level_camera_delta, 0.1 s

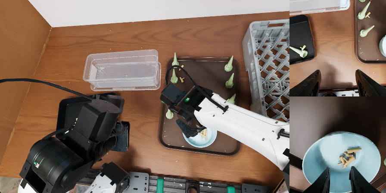R 47 672 159, 7 100 3, 86 -8 50, 24. L -170 504 128, 8 87 49, 99 0 -16, 43. Camera 754, -18 91 39, 98 19 0

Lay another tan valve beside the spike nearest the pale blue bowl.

R504493507504499499501 L500500500500500500501
